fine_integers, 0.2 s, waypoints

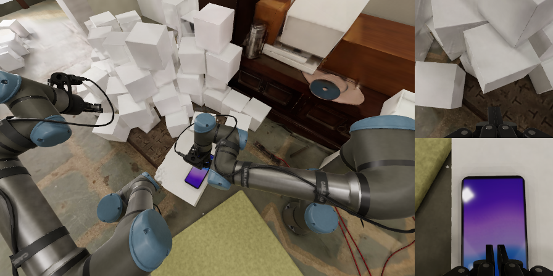R 205 65 191, -23 12 -97, 46 89 0, 8. L 371 500 418, 49 0 -87, -1 -100 0, 0. Camera -21 2 923, 47 4 -88, 4 -100 -3
20480,6546,19102,-6772,-28039,-844,768,37143,49958,41803,30381,-180,7962,0

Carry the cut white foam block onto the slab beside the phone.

20419,6523,19412,-6778,-28056,-834,17,37144,49958,41807,30381,-181,7963,27
